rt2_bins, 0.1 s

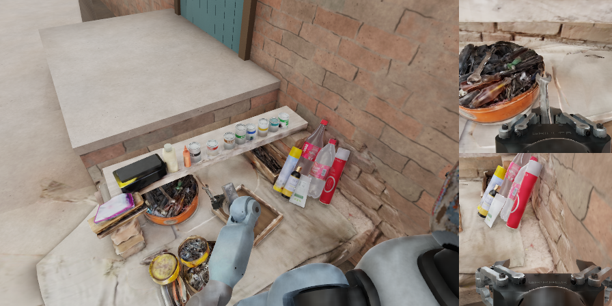R 303 -334 232, 79 21 -58, 26 -97 0, 104. L 566 397 147, 67 36 -64, 48 -88 0, 16. Camera -143 393 1099, 72 -7 -69, -8 -100 1

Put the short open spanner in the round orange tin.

0 128 128 128 128 128 128 0 132 147 127 128 127 128 255
